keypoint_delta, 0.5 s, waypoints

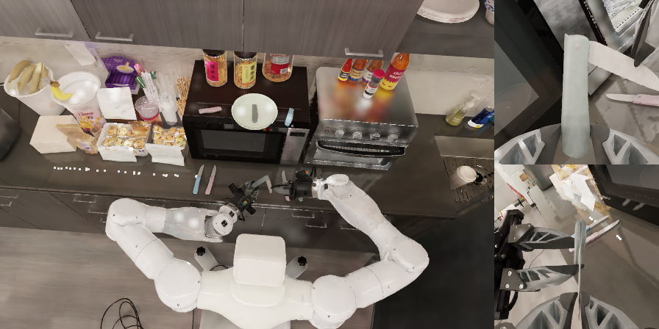R 137 1073 506, -90 38 21, 39 49 78, 1. L 61 1092 526, 55 27 79, 63 48 -61, 20. Camera 1216, 2 87 50, 100 -2 0

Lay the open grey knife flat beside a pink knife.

R500480512511530484508526477 L481479523493508498529519474
